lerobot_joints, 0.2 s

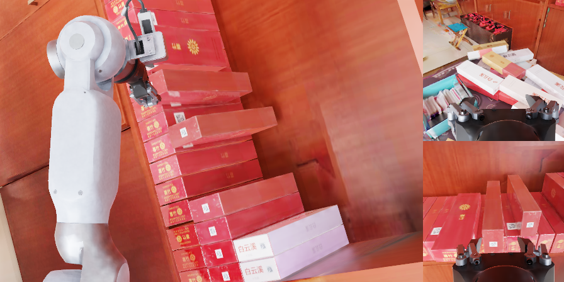R joints -34 41 13 88 84 -15 85, 533 -656 452, 28 -82 -49, -95 -31 -1, 66. L joints 120 -71 -71 -137 -27 30 29, 299 323 378, 78 -23 -58, -27 -96 1, 90. Camera 18 -19 1227, 36 -66 -65, -2 -71 71
{"right_j1.pos": -33.6, "right_j2.pos": 41.1, "right_j3.pos": 13.5, "right_j4.pos": 87.9, "right_j5.pos": 84.0, "right_j6.pos": -14.9, "right_j7.pos": 85.1, "right_grip.pos": 73, "left_j1.pos": 120.2, "left_j2.pos": -71.0, "left_j3.pos": -70.6, "left_j4.pos": -136.8, "left_j5.pos": -26.5, "left_j6.pos": 30.3, "left_j7.pos": 29.0, "left_grip.pos": 100}

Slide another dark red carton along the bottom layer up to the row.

{"right_j1.pos": -33.1, "right_j2.pos": 43.5, "right_j3.pos": 14.7, "right_j4.pos": 87.1, "right_j5.pos": 81.8, "right_j6.pos": -16.6, "right_j7.pos": 85.2, "right_grip.pos": 73, "left_j1.pos": 120.2, "left_j2.pos": -71.0, "left_j3.pos": -70.6, "left_j4.pos": -136.8, "left_j5.pos": -26.5, "left_j6.pos": 30.3, "left_j7.pos": 29.0, "left_grip.pos": 100}
